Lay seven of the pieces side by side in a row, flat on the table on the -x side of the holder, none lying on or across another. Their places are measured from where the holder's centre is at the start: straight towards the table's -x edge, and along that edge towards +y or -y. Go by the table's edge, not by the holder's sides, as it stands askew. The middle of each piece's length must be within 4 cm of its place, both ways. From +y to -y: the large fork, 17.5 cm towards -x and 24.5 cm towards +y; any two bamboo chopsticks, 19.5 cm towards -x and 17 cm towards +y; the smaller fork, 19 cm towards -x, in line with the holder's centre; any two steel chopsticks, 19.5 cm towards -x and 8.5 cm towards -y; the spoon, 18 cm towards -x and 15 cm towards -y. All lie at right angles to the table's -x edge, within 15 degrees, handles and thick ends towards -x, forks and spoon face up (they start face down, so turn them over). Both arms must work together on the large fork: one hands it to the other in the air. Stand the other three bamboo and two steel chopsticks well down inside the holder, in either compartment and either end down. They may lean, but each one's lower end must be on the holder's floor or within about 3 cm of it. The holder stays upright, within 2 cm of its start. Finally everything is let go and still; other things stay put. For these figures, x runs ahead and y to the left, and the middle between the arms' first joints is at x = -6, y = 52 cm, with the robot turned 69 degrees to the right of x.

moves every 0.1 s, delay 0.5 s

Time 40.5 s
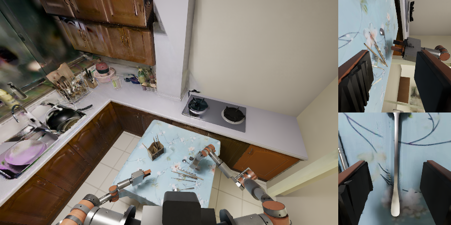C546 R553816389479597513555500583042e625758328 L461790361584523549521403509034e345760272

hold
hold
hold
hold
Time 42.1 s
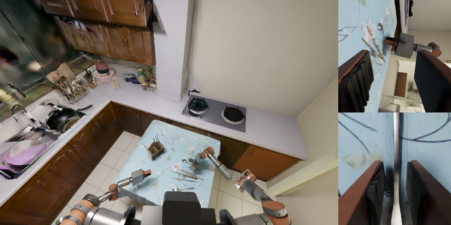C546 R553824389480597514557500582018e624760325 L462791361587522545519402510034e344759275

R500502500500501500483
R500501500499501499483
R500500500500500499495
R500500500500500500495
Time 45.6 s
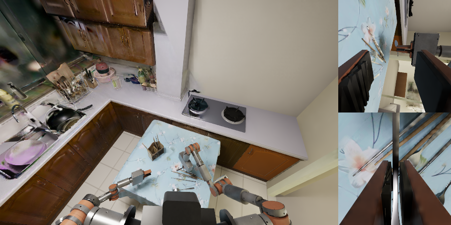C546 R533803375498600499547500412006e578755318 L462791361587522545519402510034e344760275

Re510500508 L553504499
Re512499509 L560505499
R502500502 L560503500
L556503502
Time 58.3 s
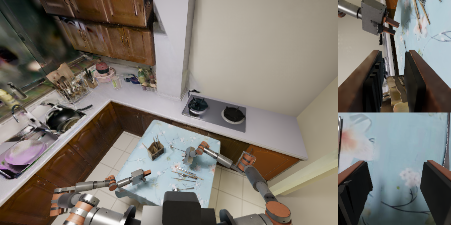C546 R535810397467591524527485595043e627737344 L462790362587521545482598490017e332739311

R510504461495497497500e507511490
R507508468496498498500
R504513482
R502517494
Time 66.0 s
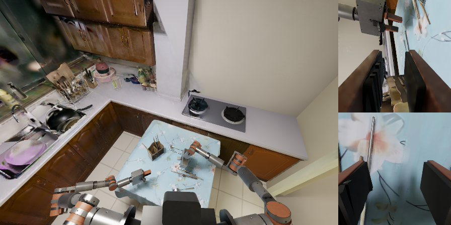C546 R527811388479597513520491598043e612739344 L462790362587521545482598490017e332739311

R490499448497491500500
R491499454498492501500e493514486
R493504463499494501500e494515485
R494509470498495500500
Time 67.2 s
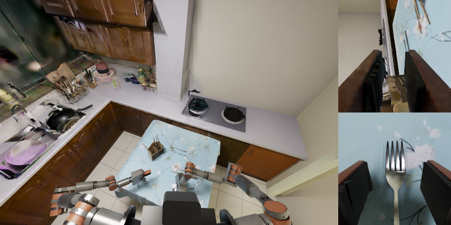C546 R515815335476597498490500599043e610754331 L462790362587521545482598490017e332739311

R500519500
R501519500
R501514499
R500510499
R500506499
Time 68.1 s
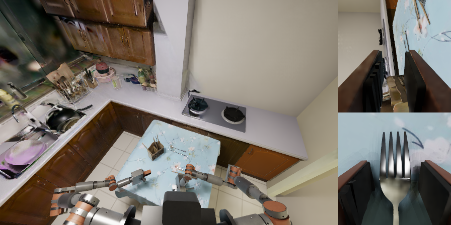C546 R515825336476597498489500599039e610756329 L462790362587521545482598490017e332739311

R500501500500500500462
R500500500500500500474
R500500500500500500474
R500500500500500500474
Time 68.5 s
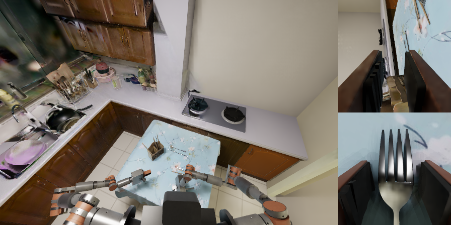C546 R515826336476597497489500599039e610757328 L462790362587521545482598490017e332739311

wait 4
R500491500
R500483500
R502473504499506500490
R504465508499512499490
R509475518498524499490
R513487525497535499490
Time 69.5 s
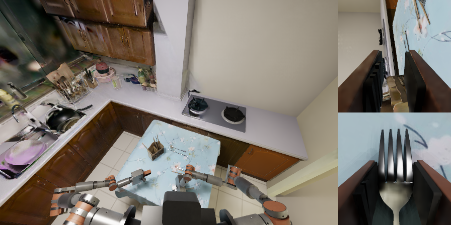C546 R516826336476597498489500599027e610756328 L462790362587521545482598490017e332739311

R517494527496540499490
R517495526496541499490e503513486
R517495527496541499490e498513485
R516496525495541499490
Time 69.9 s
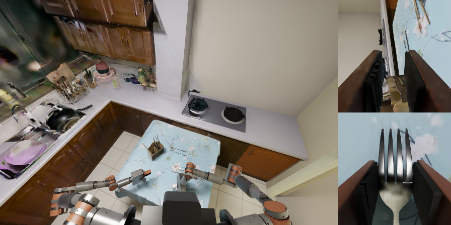C546 R517815337477597499503502600027e610755330 L462790362587521545482598490017e332739311

R516495526495541499490
R516495527496541499490
R517495527496542499490
R517495526495542499490
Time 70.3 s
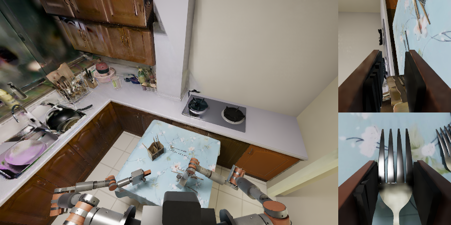C546 R525812349480598507559506580027e612758327 L462790362587521545482598490017e332739311

R516495526495541499490
R515495526496541499490e479501495
R515494526496541498490e478499496
R515495524495540499490
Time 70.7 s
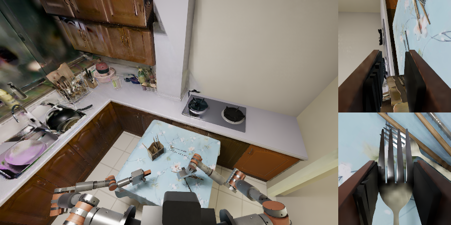C546 R532810360487599511595509529027e609760324 L462790362587521545482598490017e332739311

R513495523496535499490
R512495521497531499490
R510496517497526500490
R508497514498522500490
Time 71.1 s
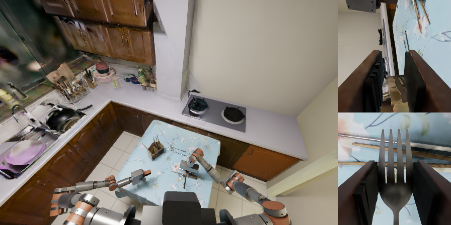C546 R540808371496599509594507466027e603760323 L462790362587521545482598490017e332739311

R506497510498516499490 L509501500500500500516
R504497508499512500490 L519502500500500500516e512521490
R502498505500507500490 L533502500e523535486
L542503500
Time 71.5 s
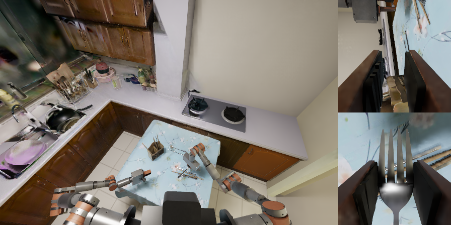C546 R546807379501600504565502424027e596758324 L462790362587521545482598490017e333739310

L552503500
L560504500
L559504501
L555503503
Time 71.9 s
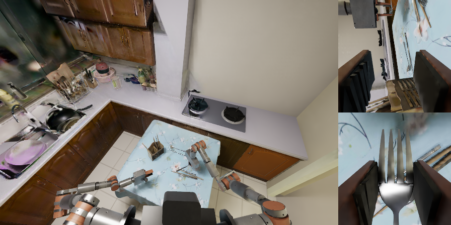C546 R549806383502600501547500412027e594756325 L467791361587521545481598491033e337745308

L545504508
L537504512e543517498
L526503512e531510502
L519502509
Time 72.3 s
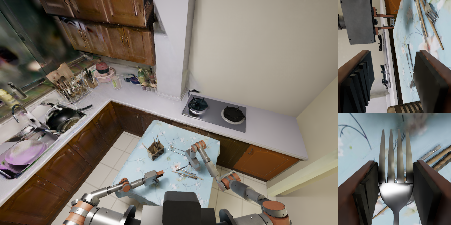C546 R549806383503600501546500411027e594756326 L490793360587521544481598490033e355764299

L510501505
L503500502
hold
hold
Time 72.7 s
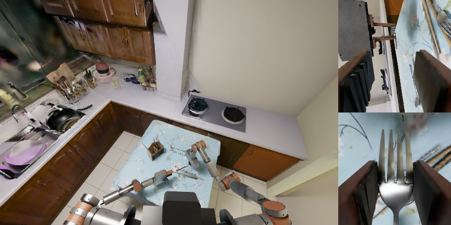C546 R549806383503600501546500411027e594756326 L507796363587521545482598491033e374775294

hold
hold
L509502504e511502502
L518506509e518503509
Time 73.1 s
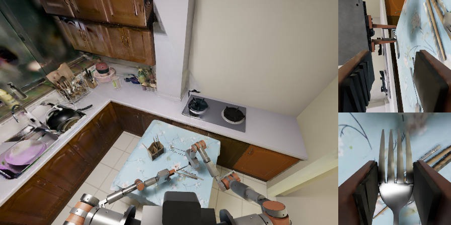C546 R549806383503600501546500411027e594756326 L511796364587521545482598490033e380776296

L522506512
L522507512
L518504510
L514503508e513499511
L508502504500500500468e509501502
L502500502501500501468
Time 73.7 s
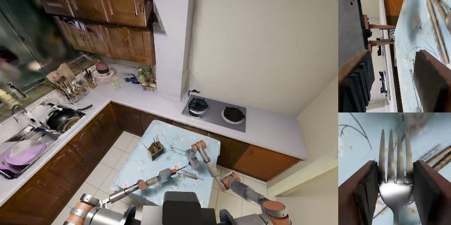C546 R549806383503600501546500411027e594756326 L515799367587521545481598490033e383777298

L500499501500500500487
L499500501
hold
Le502502496
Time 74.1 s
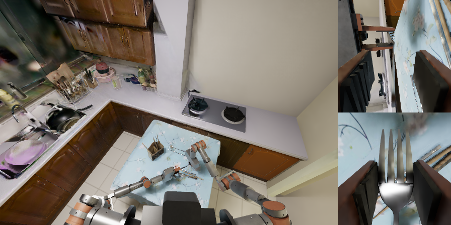C546 R549806383503600501546500411027e594756326 L522800370587521545482598490023e389776306

Le502502496
Le502501496
Le502502496
Le502502496
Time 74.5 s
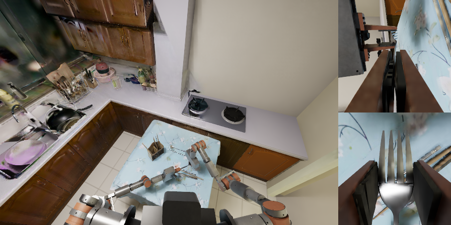C546 R549806383503600501546500411027e594756326 L523800370587520545482598491003e389776306

R500500500500499500530 Le502502496
R500500500500499500530 Le502502496
R500500500500500500520 Le502502496
Le502502496
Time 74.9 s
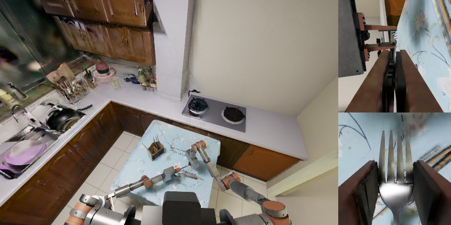C546 R549806383503600501546499411027e594756326 L523800370587520545482598490003e389776306

Le502502496
Le502502496
R497500498 L501500499481495489499e502502495
R493499496 L500500500462490479499e502502496
R489498494 L500500500457490476499
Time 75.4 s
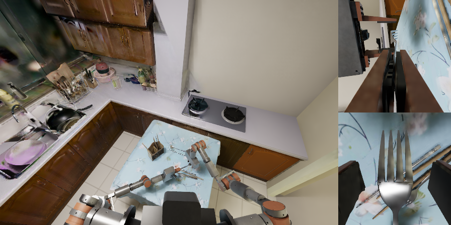C546 R549806383503600501546500411056e593756326 L523800370587520545482598490003e389776306

R487498493500500499500 L500500500457489475499e495496510
R484498491 L500501500457490476499
R481497490501500499500 L501501498456490476499
R480497489 L500500500458490476499e505505487
R480497489501499499500 L499501500457489475499
R483497490e493495502 L500500500457490475499
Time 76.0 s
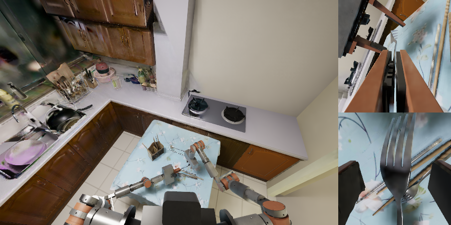C546 R546805382503600501546500411056e591756325 L523800370587520545513579440003e389776306

R485497492501500499500e496494504 L500500500457490475499e519512464
R490498495 L499500501457489475499e511507478
R492498495 L499500501457488475499
R495500497500500500474 L500501499456490475499
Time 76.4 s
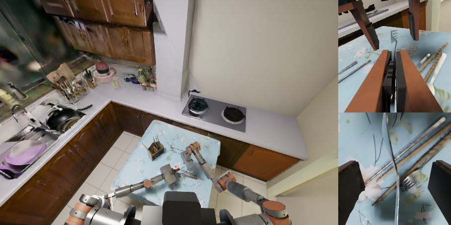C546 R538804378504600502546500411056e586755324 L522801371586522546543515411003e389776306

R497503499500500500474 L501500499456490475499
R499504499500500499490e504497506 L500500500457489476499
R499503499e506497507 L501500499457490476499
R501501502500500500469 L501500499476495486499
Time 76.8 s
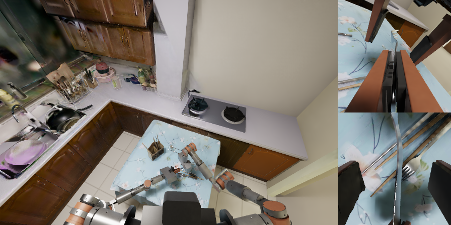C546 R533803375506600503546500411056e584753324 L523801370587521545548443434003e394779296

R500500501500500500469 L500500499495499497499
R500500500500500500489
R500500500500500500491
R500500500500500500491
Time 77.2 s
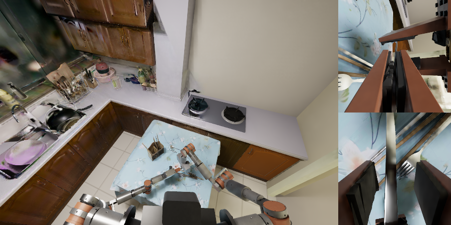C546 R531804374506600503546499411032e584753324 L523800371587521545526403496003e393779297

R500500500500500500491
hold
hold
hold
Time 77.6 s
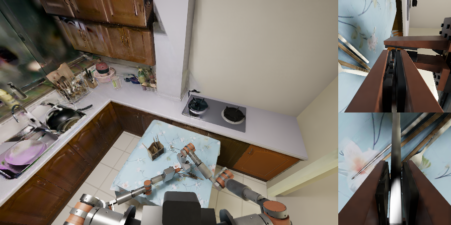C546 R531804375506600503546500411010e584752325 L523801370587521545519402510003e393779297

hold
L500500500500500500515
L500500500500500500515
L500500500500500500506
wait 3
L491497495
L482494490
L472493484
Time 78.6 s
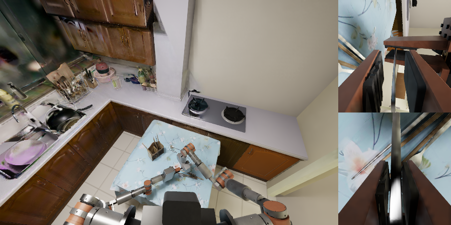C546 R531804375506600503546500411010e584752325 L523801370587521545519402510017e392779296

L465491481
R496501497501494500491 L454492481
R492502493501487500491e507499504 L447492483e453488475
R487503488502479500491e507499504 L444493490
R484503488503473500491 L444494495
R479505483503466500491 L447496498
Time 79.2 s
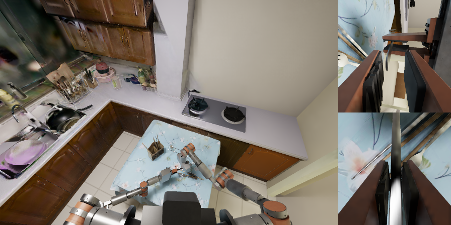C546 R531804374506600503546500411010e584752325 L514797366587521545519402509017e383777294

R476506480504461500491 L451497498
R474506478504460501491 L458497499
R474505478504460500491 L463498499
R474505478504459500491 L469498499e479484491
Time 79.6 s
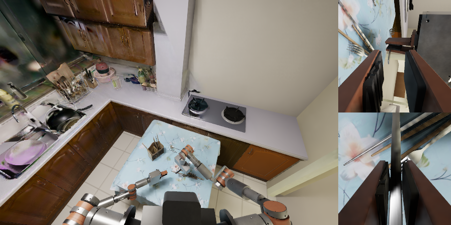C546 R527805371506600507566501425010e586752326 L492793361587521545519402510017e364772287

R473505478504459500491 L474498499e481485494
R474506479504460500491 L481498499
R474505479504461501491 L485499500
R477505480504463501491 L492500500
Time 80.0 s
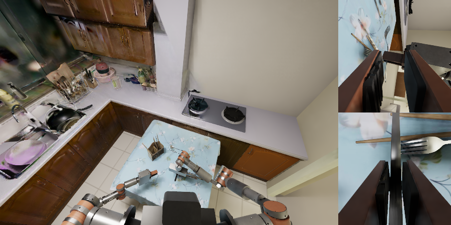C546 R517808363499599513596504474010e587753326 L473791361587521545519402510017e351765279

R479505481504465500491 L498501500
R480504483503469500491
R481504485503471500491
R483509487503475500491
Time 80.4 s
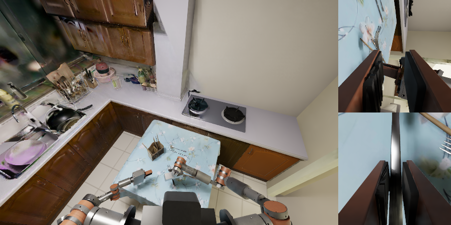C546 R505810355489598515593505536010e587752327 L463790361587521545519402510017e344760277

R485513487502478500491
R490519491501485500491
R495524495501492500491
R499523497500497499491
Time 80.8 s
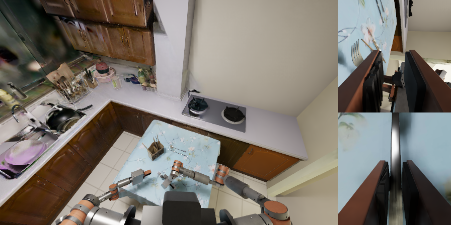C546 R495812347481597513564502577010e585750328 L462790361587521545519402510017e343759276

R500519498
R500514499
R500511499
R500506500
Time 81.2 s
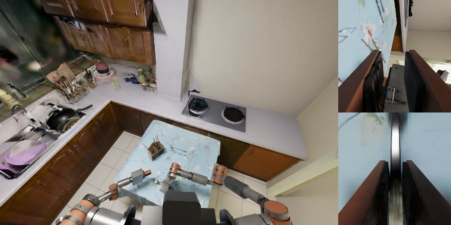C546 R489818344477597510540500592010e583749327 L462790361587521545519402510017e343759276

hold
R500500500500500500514
R500500500500500500510
hold
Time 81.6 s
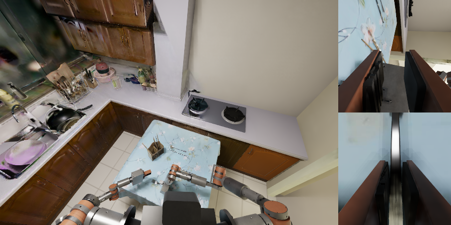C546 R489825343478597509539500592010e582750325 L462790361587521545519402510017e343759276

hold
hold
hold
hold
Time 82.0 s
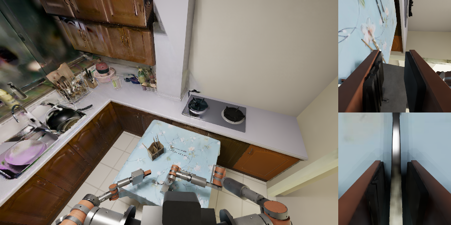C546 R489826343478597509539500592020e582750325 L462790361587521545519402510017e343759276

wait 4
R500490500
R500481500
R503471505501499501500
R506464509501499502500
R519474526501498505522
R531486541502496507522
